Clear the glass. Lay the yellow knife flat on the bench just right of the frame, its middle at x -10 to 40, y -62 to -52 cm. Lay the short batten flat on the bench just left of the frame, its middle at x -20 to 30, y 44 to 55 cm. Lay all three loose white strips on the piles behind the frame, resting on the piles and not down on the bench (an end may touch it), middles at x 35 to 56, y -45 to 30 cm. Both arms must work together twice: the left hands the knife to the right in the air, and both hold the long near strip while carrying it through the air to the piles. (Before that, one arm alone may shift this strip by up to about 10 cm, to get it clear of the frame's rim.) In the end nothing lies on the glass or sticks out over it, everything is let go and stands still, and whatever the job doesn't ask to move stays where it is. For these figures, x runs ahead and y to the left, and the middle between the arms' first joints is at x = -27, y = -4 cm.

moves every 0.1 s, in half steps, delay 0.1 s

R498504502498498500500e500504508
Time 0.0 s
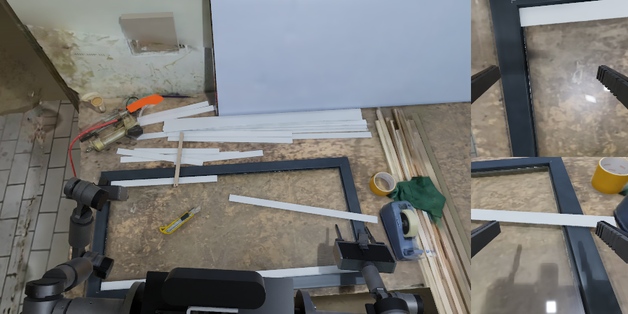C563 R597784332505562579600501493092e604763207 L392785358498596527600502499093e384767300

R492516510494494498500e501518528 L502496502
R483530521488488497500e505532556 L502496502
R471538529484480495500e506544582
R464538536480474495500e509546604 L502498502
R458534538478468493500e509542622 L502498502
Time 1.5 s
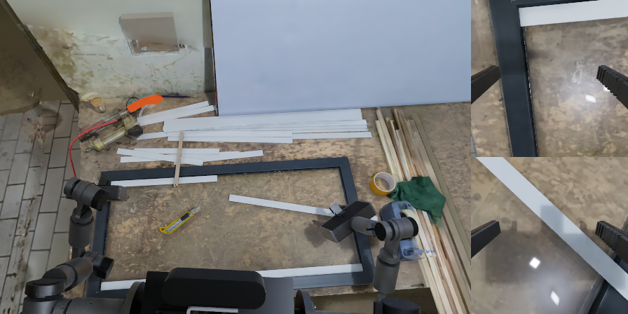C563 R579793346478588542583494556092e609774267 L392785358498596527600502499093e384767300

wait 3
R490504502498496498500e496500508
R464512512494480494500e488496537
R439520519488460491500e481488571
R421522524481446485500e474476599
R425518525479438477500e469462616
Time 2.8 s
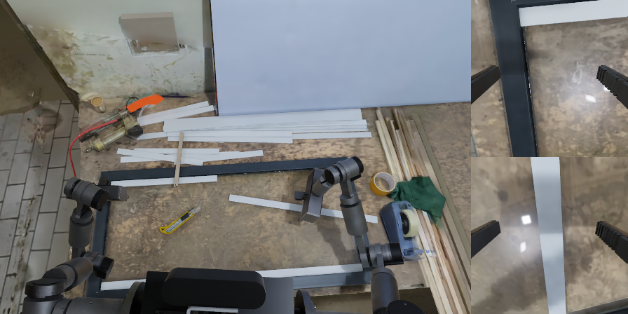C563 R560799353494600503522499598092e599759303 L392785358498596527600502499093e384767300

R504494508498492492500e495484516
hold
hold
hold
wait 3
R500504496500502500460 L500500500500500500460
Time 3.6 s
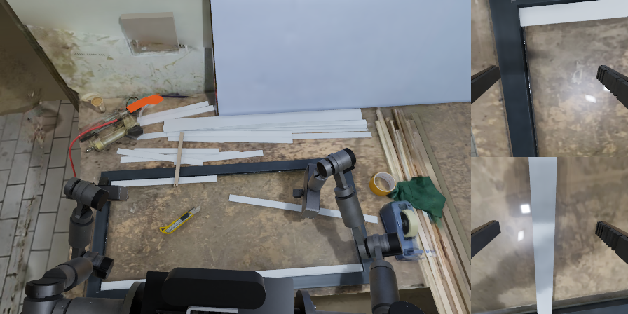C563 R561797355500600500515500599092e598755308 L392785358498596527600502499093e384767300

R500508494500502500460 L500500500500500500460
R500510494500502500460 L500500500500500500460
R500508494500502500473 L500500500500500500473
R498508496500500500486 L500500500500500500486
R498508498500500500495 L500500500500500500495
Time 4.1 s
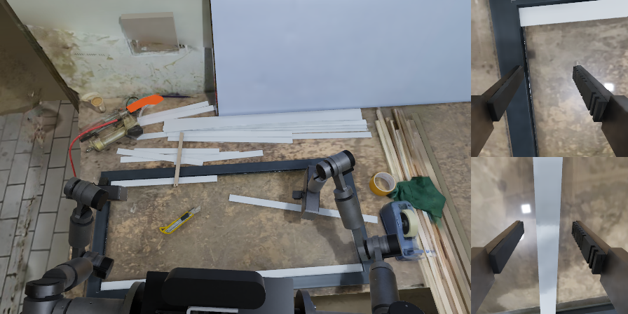C563 R561799354500600500516500599046e598756307 L392785358498596527600502499046e384767300

R500508500
R500508500
R500506500e490508494
R500506500e490508494
R500506498
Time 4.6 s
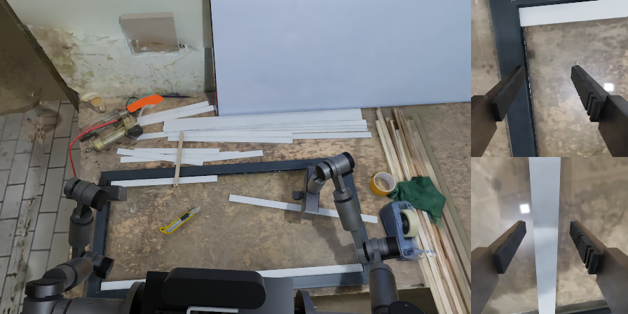C563 R561801354501600501516499599043e597757306 L392785358498596527600502499044e384767300

R500504498
R500504500
R500506500
R500506500
R500506500
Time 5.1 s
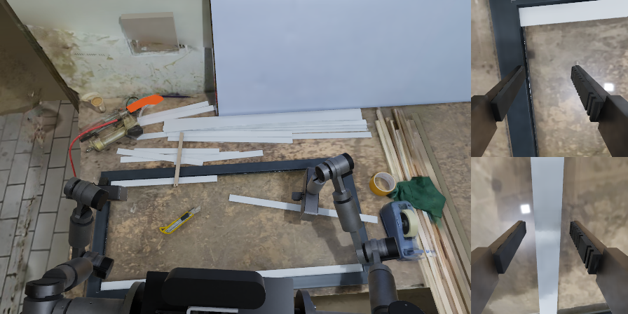C563 R561802354500600501516499599042e597758305 L392785358498596527600502499044e384767300

R500504500
R500504500
R500506500
R500504498 Le488498501
Le488498501
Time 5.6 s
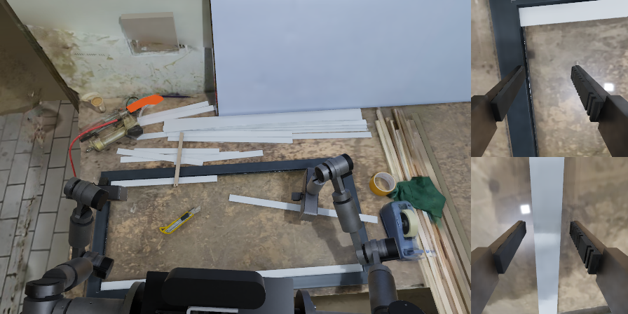C563 R561803354500600501516499599042e597758305 L392785358498596527600502499044e384767300

hold
hold
hold
R500500500500500500460
R500500500500500500460
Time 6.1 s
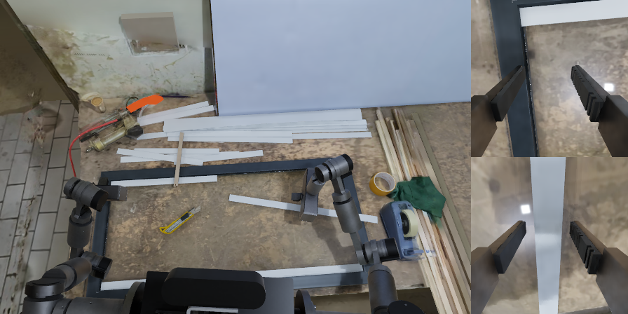C563 R561803354500600500516500599037e597758305 L392785358498596527600502499044e383767300

R500500500500500500468
R500500500500500500477
R500500500500500500477
R500500500500500500477
R500494500
R500488500
R500480500
R500474502
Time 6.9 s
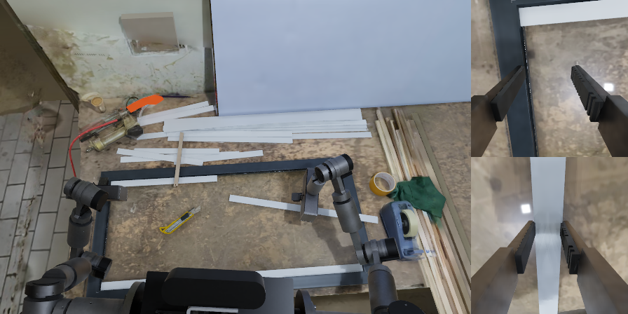C563 R561802353501600500516500599023e597758305 L392785358498596527600502499044e383767300

R500472502
R500472500
R498480500
R498480500
R500474500
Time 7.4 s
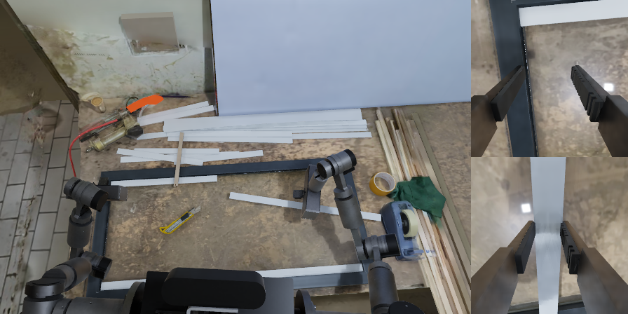C563 R561796353501600500516500599023e596755308 L392785358498596527600502499044e383767300

R500470502
R500470502e484492511
R500478500e486496507
R498492500
hold
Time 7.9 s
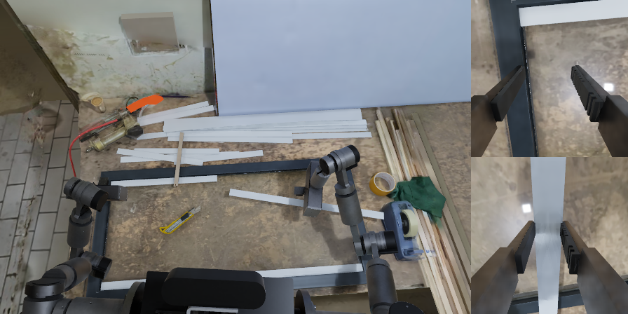C563 R561789353500600500517500599023e594753310 L392785358498596527600502499044e383767300

hold
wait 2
R498500506e498500500
R491500524506502504490e492500502
R482498551512502509490e486500503
R475496573517504511490e478498505
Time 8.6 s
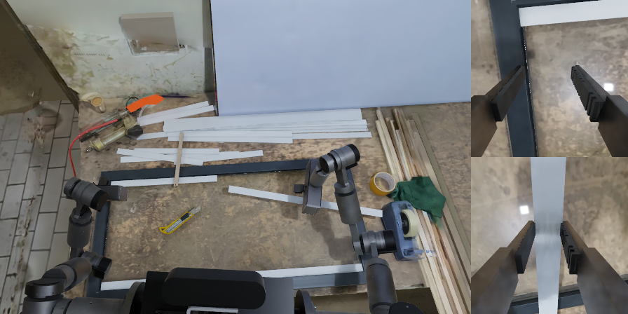C563 R560789357498600504517497598023e593753311 L392785358498596527600502499044e383767300

R472496591521504511490e472496507
R473494609527504511490e466496506
R477492619529506511490e462494506
R484494623530504507490e458494506
R490496625530504503490e456492504
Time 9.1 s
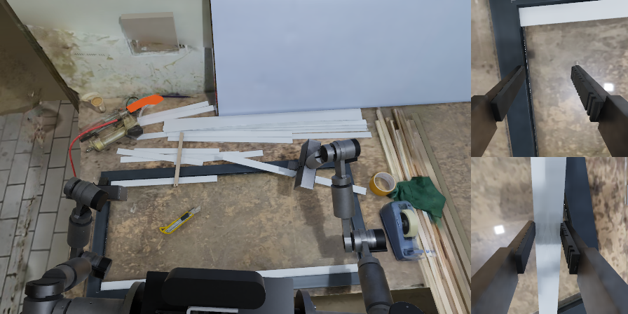C563 R554788385489596526522477595023e585752312 L392785358498596527600502499044e383767300

R493498620530502501490e452490504
R497502612530500497490e452490502
R497508602526498493490e452488502
R496512590524494489490e454486502
R492512578523492485490e456490498
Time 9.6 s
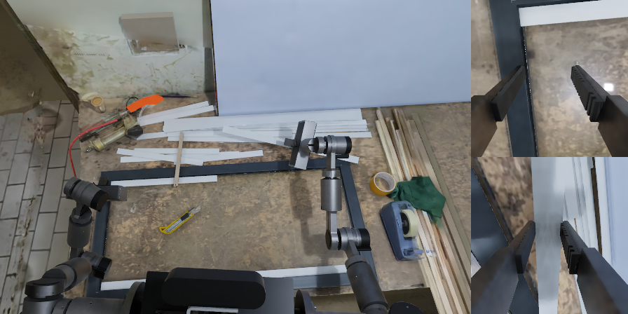C563 R553788415492586551521452585023e573749313 L392785358498596527600502499044e383767300

R485516565521490485490e460490496
R478514555519488485490e462490496
R476514545515488485490e466488498
R473510533513488487490e472490497
R475508525512490489490e478494497
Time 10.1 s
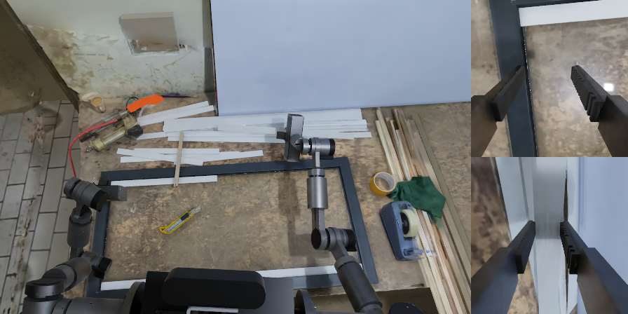C563 R549792431498576565505435576023e563747312 L392785358498596527600502499044e383767300

R479508517508492492490e484494499
R486504509504494494490e490496500
R494500502e496498500
hold
hold
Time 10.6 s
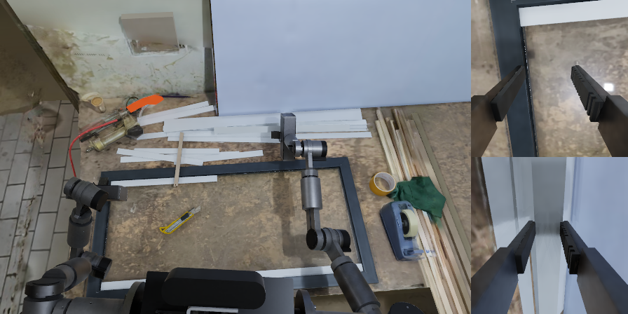C563 R545793434498573568497432573023e560745312 L392785358498596527600502499044e383767300

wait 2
R500518508e506496506
R503548520e517486515
R501552518e517486517
R502524510e510492510
R500502504
hold
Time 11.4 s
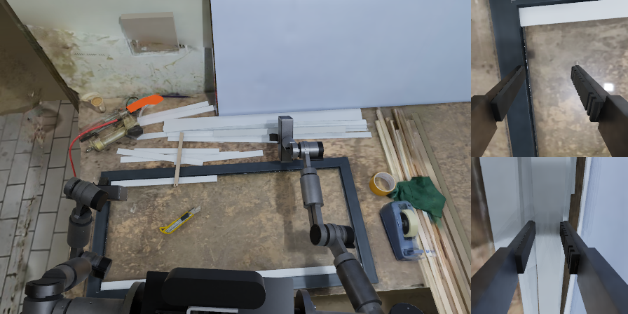C563 R544802437498573568496432573023e562743314 L392785358498596527600502499044e383767300

hold
hold
R500500500500500500514
R500500500500500500513
R502488500500500500510
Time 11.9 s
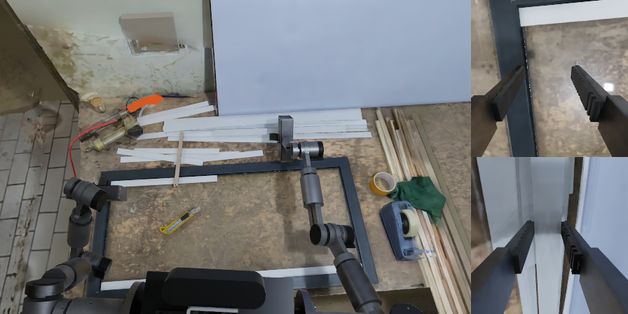C563 R545801437498573568496432573031e562743314 L392785358498596527600502499044e383767300

R502476500
R500472500
R498474500
R498472500
R500470500
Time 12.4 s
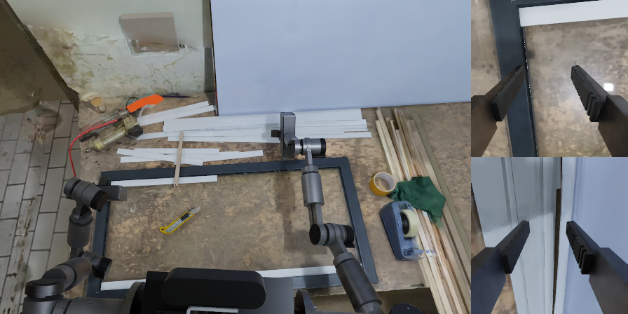C563 R546795437499573568497432573035e562743314 L392785358498596527600502499044e383767300

R500476500
R500488500
hold
hold
hold
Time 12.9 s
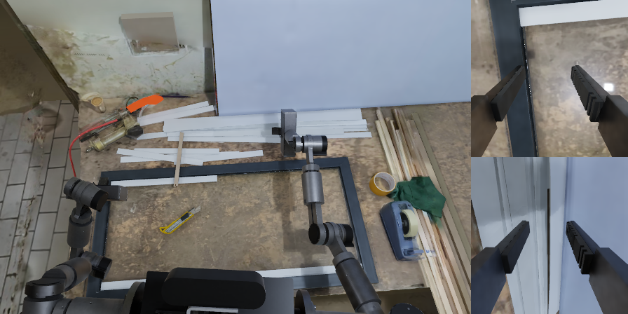C563 R546791437499573568497432573035e561742315 L392785358498596527600502499044e383767300

L508500510e502498504
L530502537504500498500e505492516
L559504567508502498500e507484528
L586506590508502498500e510476542
L605510603510502498500e514468551
L617514607514502497500e516464553
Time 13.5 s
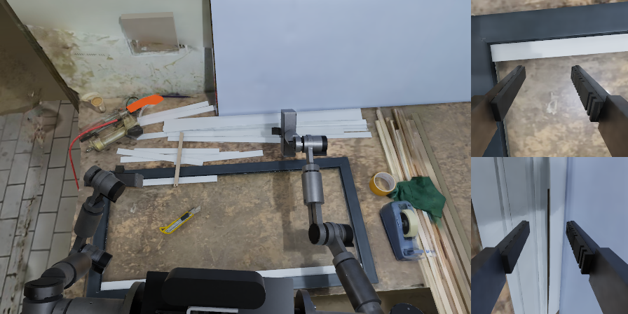C563 R546791437499573568497432573035e561742315 L406787373500595532600501499044e384763307

L621518605514502497500e516458553
L612524597514502499500e518454553
L600526586516500501500e518456549
L581526574516500501500e516458543
L561522561512500501500e516462535
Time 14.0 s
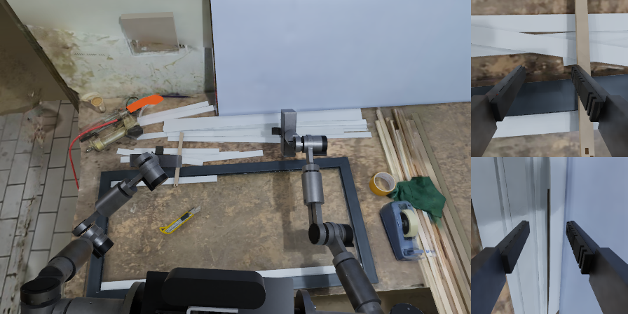C563 R546791437499573568497432573035e561742315 L435794398501590544600500499044e388753320

L540516546510500502500e513470527
L523508527506500502500e507482516
L508502510e504492506
hold
hold
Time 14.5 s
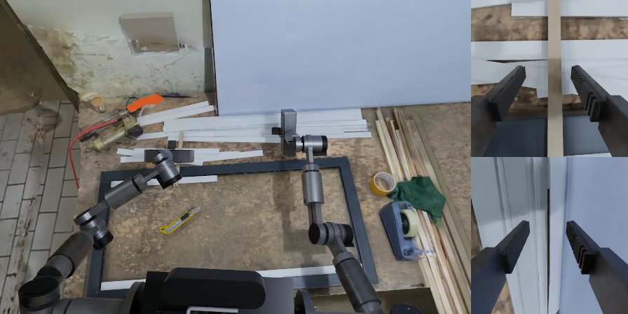C563 R546791437499573568497432573035e561742315 L442797407500587549600501499044e391747325

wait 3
L502514502e502506496
L508536502e506512492
L510540502e508514492
L506522500e504508494
L502504500
